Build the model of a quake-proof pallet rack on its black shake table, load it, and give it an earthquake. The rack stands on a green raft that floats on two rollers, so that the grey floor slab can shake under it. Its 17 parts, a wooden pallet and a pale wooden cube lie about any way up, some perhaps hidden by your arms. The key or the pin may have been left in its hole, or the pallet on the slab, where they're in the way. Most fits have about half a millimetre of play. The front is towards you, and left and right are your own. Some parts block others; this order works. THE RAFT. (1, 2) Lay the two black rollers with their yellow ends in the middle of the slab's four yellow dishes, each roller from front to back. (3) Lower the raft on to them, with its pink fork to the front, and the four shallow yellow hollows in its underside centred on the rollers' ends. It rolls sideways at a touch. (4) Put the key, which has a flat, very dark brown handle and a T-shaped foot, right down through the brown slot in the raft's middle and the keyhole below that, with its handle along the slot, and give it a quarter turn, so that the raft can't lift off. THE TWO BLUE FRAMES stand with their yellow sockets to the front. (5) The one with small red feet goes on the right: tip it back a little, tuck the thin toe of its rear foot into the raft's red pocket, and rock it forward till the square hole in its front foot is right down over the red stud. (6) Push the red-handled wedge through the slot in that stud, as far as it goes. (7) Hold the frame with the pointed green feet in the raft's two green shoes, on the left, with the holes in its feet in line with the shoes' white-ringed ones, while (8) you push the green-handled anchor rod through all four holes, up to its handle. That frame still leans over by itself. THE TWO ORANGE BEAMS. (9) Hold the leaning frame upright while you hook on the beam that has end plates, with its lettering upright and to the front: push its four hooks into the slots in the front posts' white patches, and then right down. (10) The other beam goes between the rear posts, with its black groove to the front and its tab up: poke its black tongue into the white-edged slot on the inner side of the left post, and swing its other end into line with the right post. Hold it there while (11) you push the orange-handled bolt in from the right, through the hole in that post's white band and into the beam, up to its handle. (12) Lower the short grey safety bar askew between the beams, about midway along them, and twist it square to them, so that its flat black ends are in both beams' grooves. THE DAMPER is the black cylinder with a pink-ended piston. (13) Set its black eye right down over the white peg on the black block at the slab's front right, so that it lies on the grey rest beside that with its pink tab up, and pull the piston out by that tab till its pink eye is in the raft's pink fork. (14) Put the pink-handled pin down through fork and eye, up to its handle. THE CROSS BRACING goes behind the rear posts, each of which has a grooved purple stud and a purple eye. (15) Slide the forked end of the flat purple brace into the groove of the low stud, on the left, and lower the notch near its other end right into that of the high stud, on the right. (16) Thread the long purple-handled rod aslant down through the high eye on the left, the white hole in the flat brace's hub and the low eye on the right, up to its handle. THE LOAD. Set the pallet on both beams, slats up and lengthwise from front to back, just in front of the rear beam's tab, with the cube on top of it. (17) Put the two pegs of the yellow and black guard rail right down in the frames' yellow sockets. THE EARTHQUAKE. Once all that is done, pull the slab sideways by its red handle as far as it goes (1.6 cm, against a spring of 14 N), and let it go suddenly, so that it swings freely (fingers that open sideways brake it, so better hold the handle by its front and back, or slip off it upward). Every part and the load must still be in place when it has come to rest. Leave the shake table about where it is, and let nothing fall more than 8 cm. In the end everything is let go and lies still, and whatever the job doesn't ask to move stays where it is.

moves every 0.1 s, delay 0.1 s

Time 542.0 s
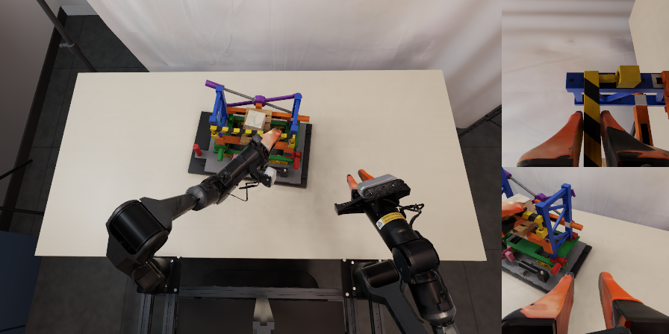C570 R556675305476550583596498529026 L512689342569499572503600499014

hold
L499504500
L500507499
L500509499
L500511499
L499512500
L500512500
L499508500
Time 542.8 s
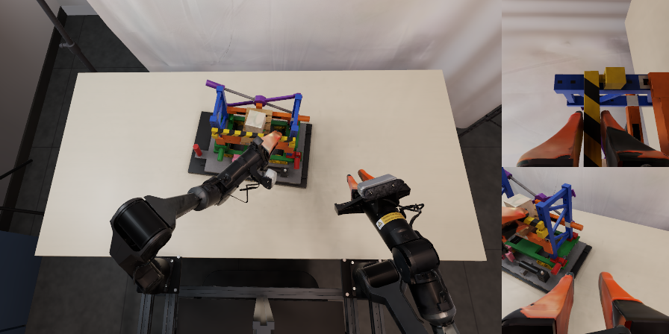C570 R556675305476550583596498529026 L512693342570500572501600498014

L499504500
L499504500
L499504500
L499504500
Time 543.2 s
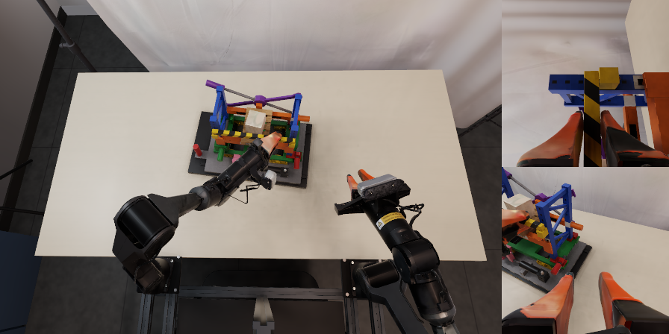C570 R556675305476550583596498529026 L512694342570499572502600499014

L499504500
L499504501
L499504501
L499504501
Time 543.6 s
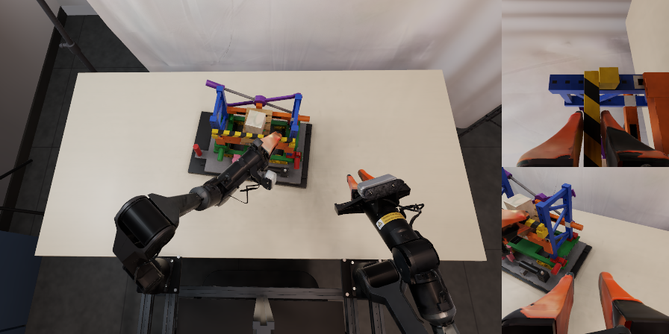C570 R556675305476550583596498529026 L512694342570498572502600500014

L499503500
L499503500
L500503500
L499503500
L500503500
L499503500
L500503500
L500503500
L500503500
L499502500
L499502500
L500502500
L500502500
L500502500
L499502500
hold
L500499500500500500490
L500496500501500499490
L500496500501500499514
L500496500501500499514
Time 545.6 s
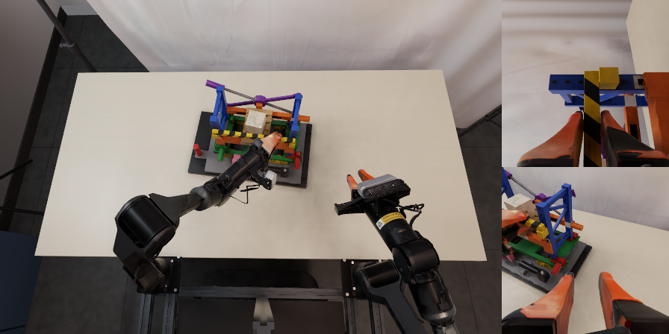C570 R556675305476550583596498529026 L512694342570498572503600500014

L500496500501500499511
L502491499504501500500
L502491499505501501500
L502491499504501501500
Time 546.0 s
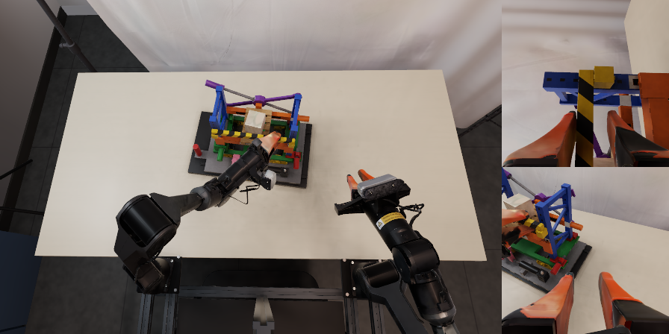C570 R556675305476550583596498529026 L512696342569499572504600497026

L502492499504501500500
L502492499503501499500
L502492500
L501493500
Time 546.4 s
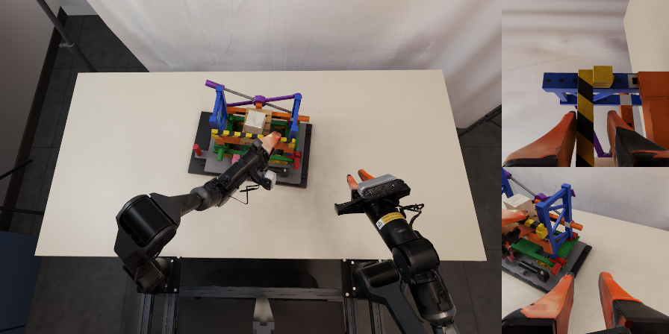C570 R556675305476550583596498529026 L512696342569499572502600499026

L502493500
L501493500
L501494500
L500496500
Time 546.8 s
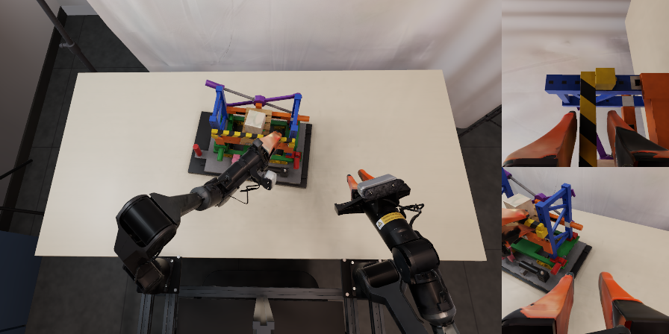C570 R556675305476550583596498529026 L512695342569498572503600500026

L500497500
hold
hold
hold
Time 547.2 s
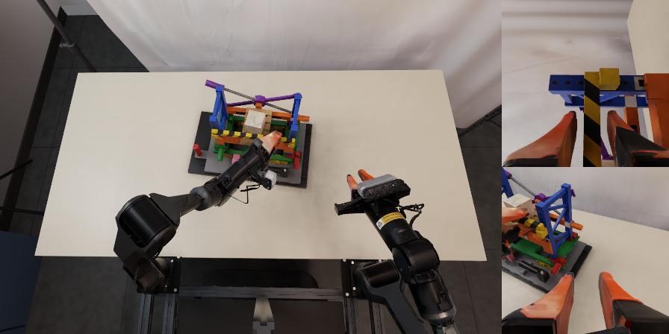C570 R556675305476550583596498529026 L512694342569497572503600500026

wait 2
L492499493
L484497487501500500500
L475504475497500501500
L470512468492501503500
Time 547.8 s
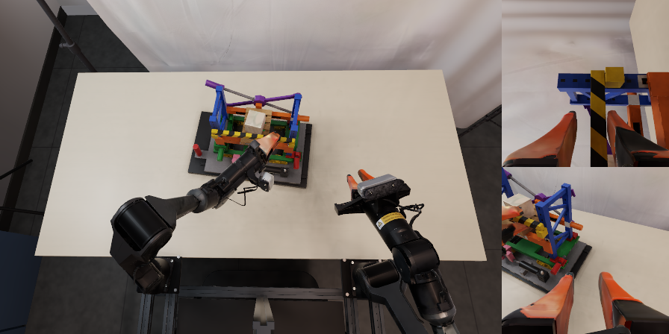C570 R556675305476550583596498529026 L509692339570496572504600501026

L471510470482500503519
L474506475473499501519
L474501488465493498510
L471499498461489496500
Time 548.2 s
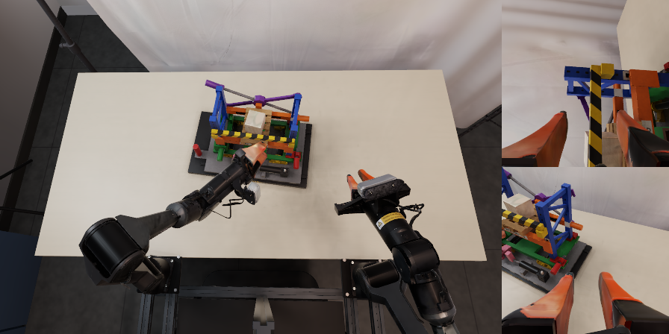C570 R556675305476550583596498529026 L501691330570509571504599484044

L466500506459483493500
L461499510458478490500
L458502508459475488500
L456504507460473487500
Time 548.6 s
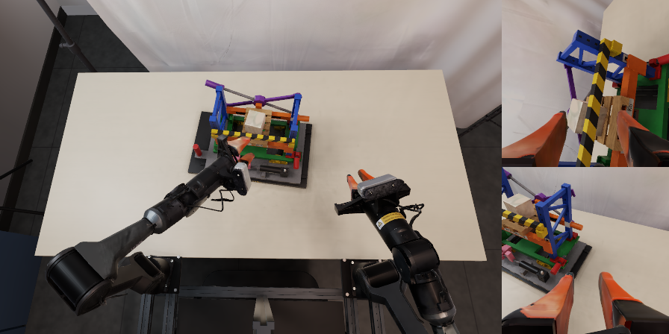C570 R556675305476550583596498529026 L490688332558534574519583447045

L455507505461471485500
L456507504462469483500
L458510502462467481500
L459512501463466481500
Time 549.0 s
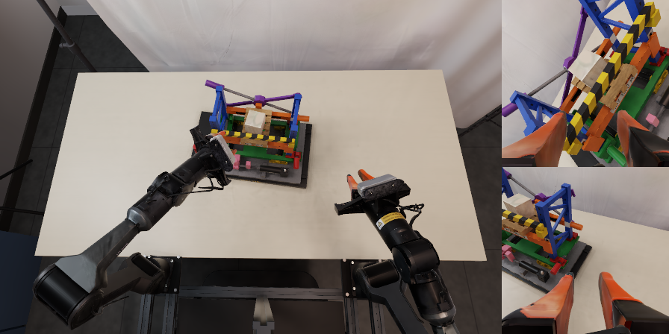C570 R556675305476550583596498529026 L476688334541555572551552431045

L461515500464465481500
L464517499464464480500
L468520499465463479500
L471523499466463479500
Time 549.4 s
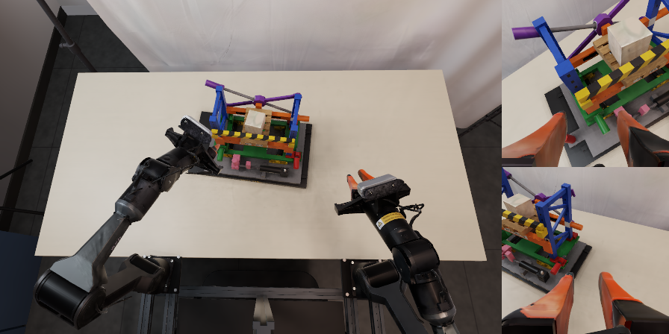C570 R556675305476550583596498529026 L463689335528572563584514447045

L474524499467462480500
L476524500467462480500
L479525501468461479500
L481526501468461479500
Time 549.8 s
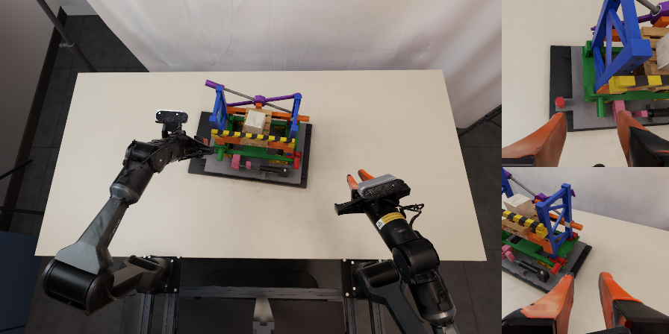C570 R556675305476550583596498529026 L456693335522584550597485482045

L484529502469461479500
L486530503469461479500
L488532504469461480500
L490533505469461480500
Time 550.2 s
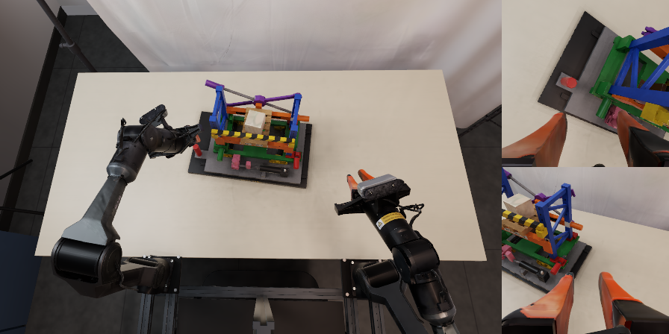C570 R556675305476550583596498529026 L450700338524591533588465533045

L491535506469462480500
L492537507469462480500
L495537506471465482500
L497535506474468484500
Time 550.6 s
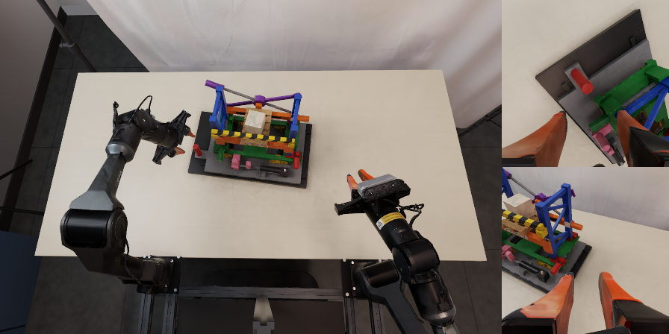C570 R556675305476550583596498529026 L445710343534593516550468580045

L500532504478475487500
L501529502480479488500
L505523499485487491500
L507518498489492493500
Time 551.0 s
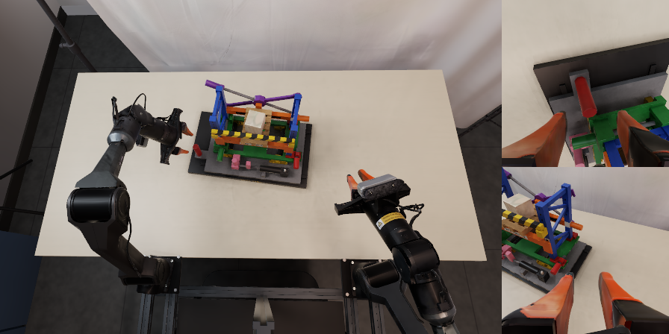C570 R556675305476550583596498529026 L444719347542590509521481596045

L506512496492496496500
L505508496494498497500
L504506495496500498500
L504505495496500498500
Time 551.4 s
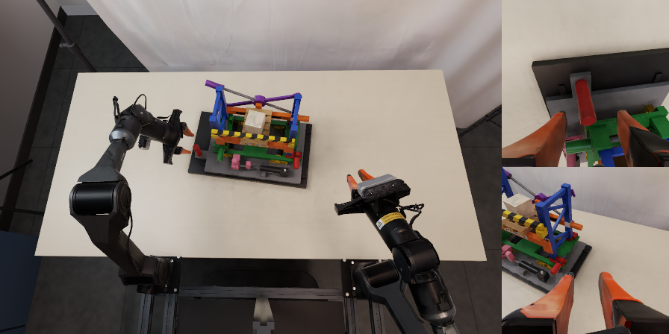C570 R556675305476550583596498529026 L444722347544590507515485598045

L504505494496501498500
L504505494496501498500
L503504495497501498500
L502503496
L501502497
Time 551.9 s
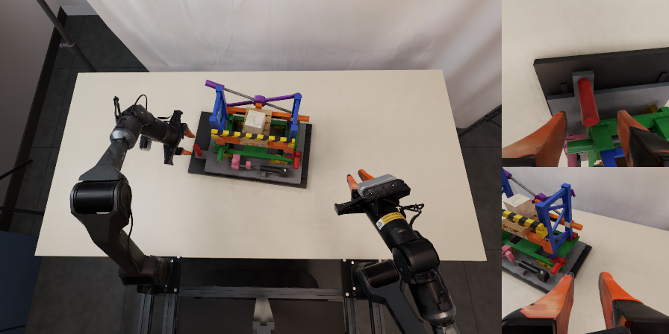C570 R556675305476550583596498529026 L445722347545589505514487598045

L500501498
L500501498
L500501498
L499501499
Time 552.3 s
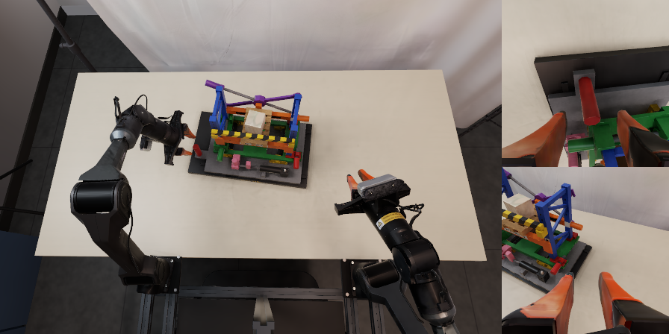C570 R556675305476550583596498529026 L445722346546589505515487598045

hold
hold
hold
L505509498499501500500
L510517496498502500500
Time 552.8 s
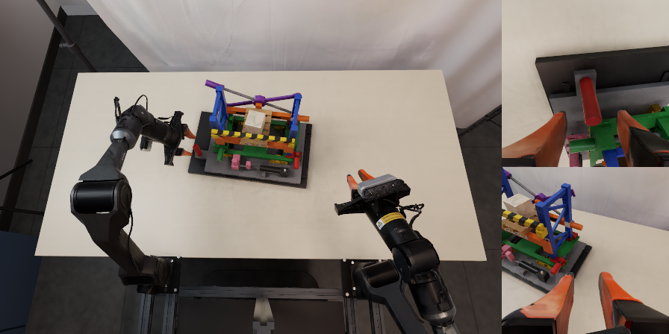C570 R556675305476550583596498529026 L445723346546589504515488598045

L512523498
L514524501
L510518507502499501500
L506513510503497501500
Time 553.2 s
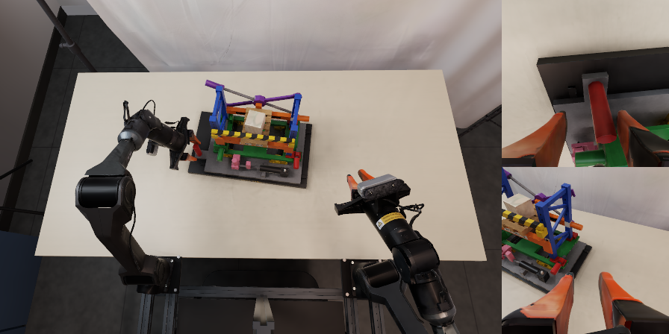C570 R556675305476550583596498529026 L449730344546589500517491598045

L503506509503498500500
L502503506
L501501504
L501500503
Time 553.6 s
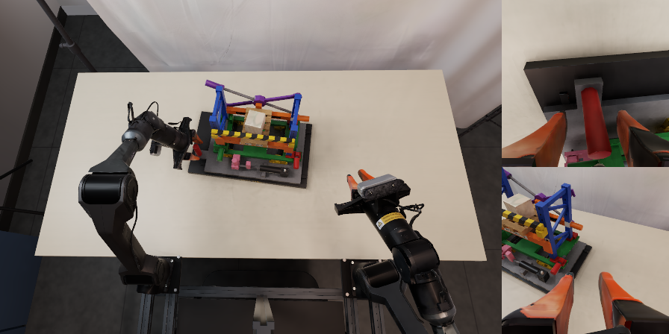C570 R556675305476550583596498529026 L450732346546589502515490598045

L500500503502499501460
L500500503502499501460
L501500503501499501469
L501500501501500501480
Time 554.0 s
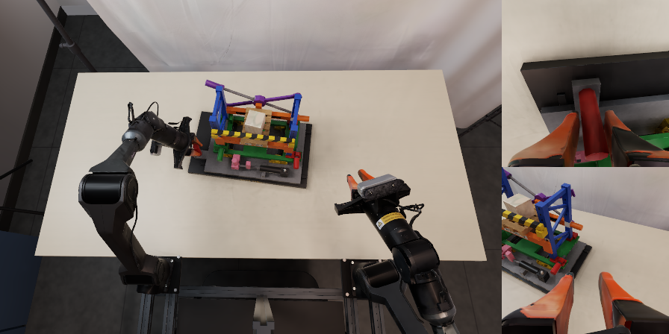C570 R556675305476550583596498529026 L450732346546589503514489598021

L500500500500500500480
L500500500501501500480
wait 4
L492499500500502501490
L484498501
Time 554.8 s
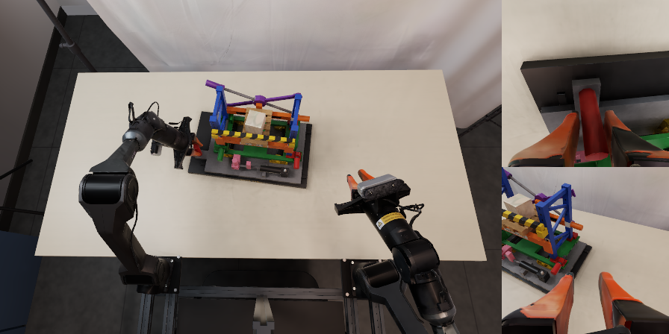C570 R556675305476550583596498529026 L450732346546589503514489598021

L479498502
L475498504
L474498504
L473498504
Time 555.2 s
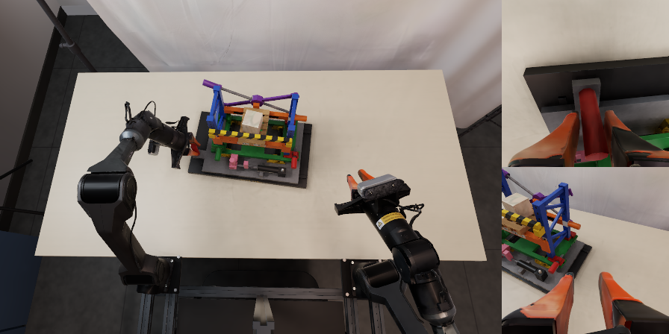C570 R556675305476550583596498529026 L448732347547588503514489598021

L474498504
L471498504
L469498505
L467498505502499503490
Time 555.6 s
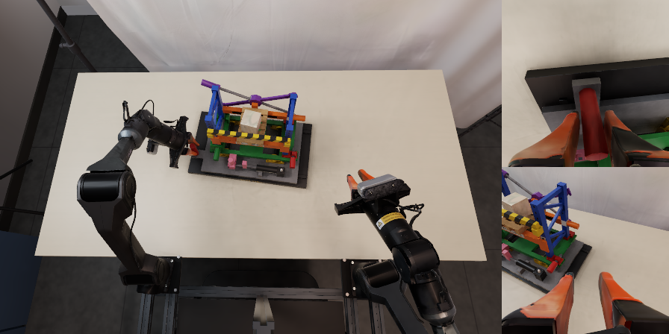C570 R556675305476550583596498529026 L447732347548588501516490598021

L466498505502499503490
L464499506502498503490
L462499506502498502490
L462500506502497503490
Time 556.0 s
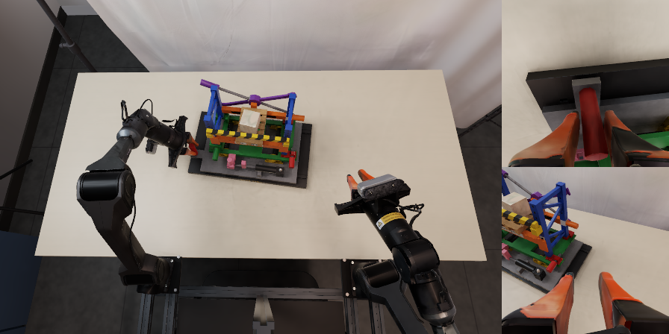C570 R556675305476550583596498529026 L446732347548587500517490598021

L463500506503497503490
L464499506503496503490
L464499506503496503490
L464500505502497503490
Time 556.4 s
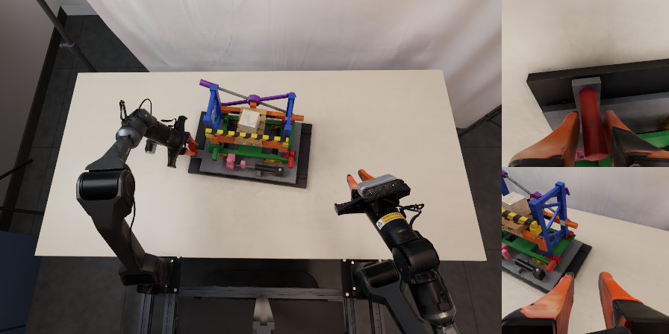C570 R556675305476550583596498529026 L446732347549587500518490598021

L464500505502497504490
L464499506502496504490
L464499506503496504490
L464499506503496504490
L461500507502496504490
L458499506502496504490
L455499507502496504490
L455500507503496504490
L456500507503495504490
L456499507503495505490
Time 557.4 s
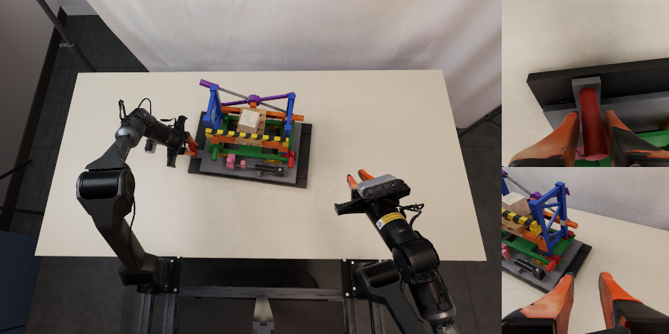C570 R556675305476550583596498529026 L446732347550586499519491598021

L456499506503495505490
L456499506503495505490
L456499506503495505490
L456499506503495505490
L456499506503495505490
L456499506503495505490
L456499506503495505535
L456499506502495505535
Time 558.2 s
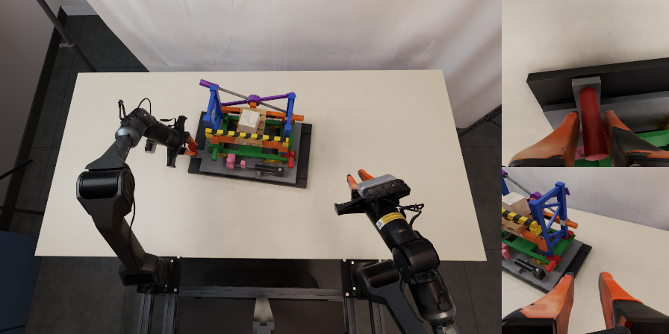C570 R556675305476550583596498529026 L446732347551586499519491598021

L460499505502495505527
L484497504501497502507
L501496503
L503496503
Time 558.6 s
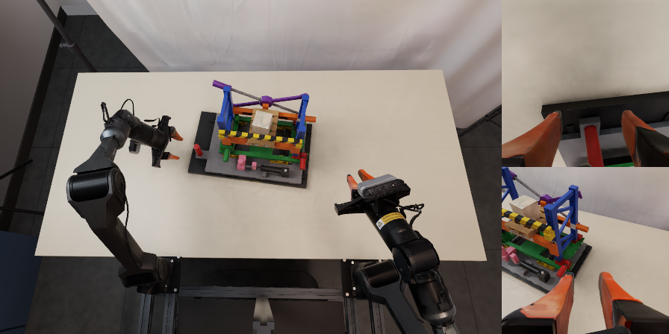C570 R556675305476550583596498529026 L432733348546589503515488598054

L503497501
L503498500
L503499500
L502500499
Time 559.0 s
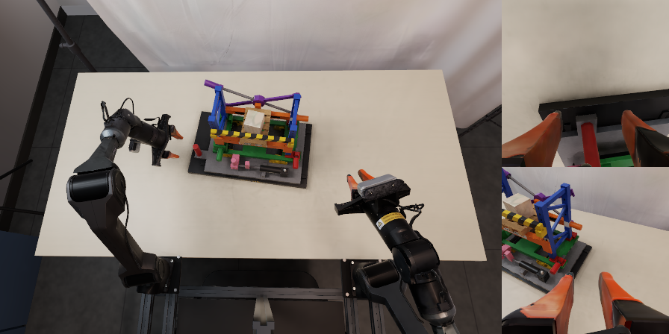C570 R556675305476550583596498529026 L433733349545589504515488598054

hold
hold
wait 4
L496490500
L491480500501499501500
